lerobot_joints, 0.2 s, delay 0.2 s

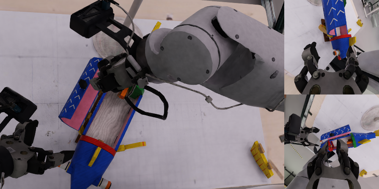R joints -31 -75 18 -98 -26 35 73, 340 101 263, 8 43 -90, 64 -72 -28, 26. L joints 114 -43 -79 -107 33 -29 -26, 241 184 155, 34 -73 -59, -54 -66 52, 90. Camera 147 199 852, 26 -28 -92, -8 -96 27
{"right_j1.pos": -30.6, "right_j2.pos": -75.0, "right_j3.pos": 18.2, "right_j4.pos": -98.3, "right_j5.pos": -25.9, "right_j6.pos": 34.6, "right_j7.pos": 73.1, "right_grip.pos": 22, "left_j1.pos": 113.6, "left_j2.pos": -43.3, "left_j3.pos": -78.7, "left_j4.pos": -107.0, "left_j5.pos": 33.1, "left_j6.pos": -28.9, "left_j7.pos": -25.8, "left_grip.pos": 74}

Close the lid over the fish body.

{"right_j1.pos": -17.6, "right_j2.pos": -82.4, "right_j3.pos": 6.6, "right_j4.pos": -91.2, "right_j5.pos": -24.0, "right_j6.pos": 28.8, "right_j7.pos": 76.9, "right_grip.pos": 22, "left_j1.pos": 113.6, "left_j2.pos": -43.3, "left_j3.pos": -78.7, "left_j4.pos": -107.0, "left_j5.pos": 33.1, "left_j6.pos": -28.9, "left_j7.pos": -25.8, "left_grip.pos": 75}
